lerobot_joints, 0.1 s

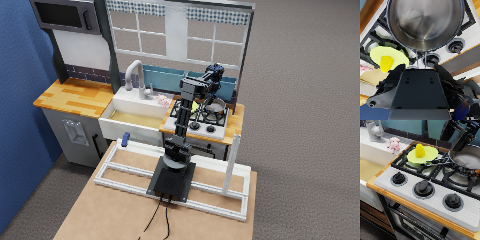R joints -12 25 -9 11 98 27, 331 -42 103, -32 26 -91, -67 -75 2, 47. Camera -605 -182 895, 69 19 -70, 27 -96 0
{"j1.pos": -12.0, "j2.pos": 24.6, "j3.pos": -9.5, "j4.pos": 11.3, "j5.pos": 98.1, "j6.pos": 27.2, "grip.pos": 85}

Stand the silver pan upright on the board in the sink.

{"j1.pos": -12.3, "j2.pos": 24.5, "j3.pos": -9.2, "j4.pos": 11.7, "j5.pos": 97.9, "j6.pos": 27.6, "grip.pos": 86}
